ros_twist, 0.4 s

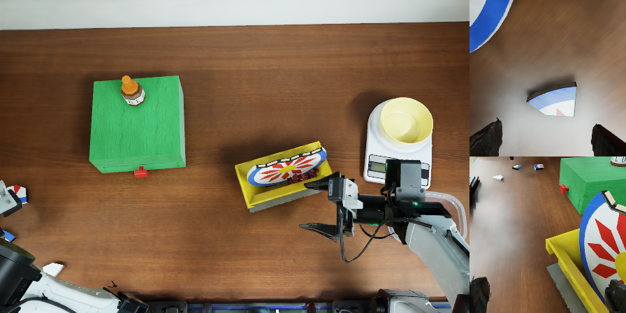R 211 -98 135, 16 94 -30, 99 -16 -1, 75. L 183 579 60, 2 4 -100, -72 -70 -4, 65. Camera 28 40 906, 35 1 -94, -1 -100 -1

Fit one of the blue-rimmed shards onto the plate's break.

right_twist: {linear: {x: 0.000, y: 0.000, z: 0.000}, angular: {x: 0.00, y: 0.00, z: 0.00}}
right_gripper: {position: 0.076}
left_twist: {linear: {x: 0.000, y: 0.000, z: -0.001}, angular: {x: 0.00, y: 0.00, z: 0.00}}
left_gripper: {position: 0.066}
